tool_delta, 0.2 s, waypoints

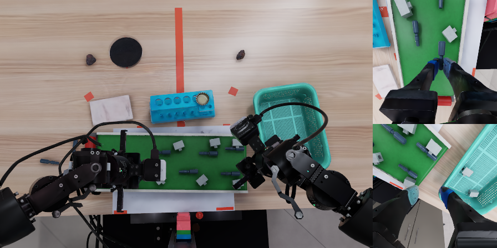R 163 755 43, -5 100 5, 79 1 61, 37. L -97 776 21, 33 94 0, -2 0 -100, 7. Camera 856, 1 99 17, 100 -1 0

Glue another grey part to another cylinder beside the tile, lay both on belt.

R481536502499498503501 L499500500500499500493
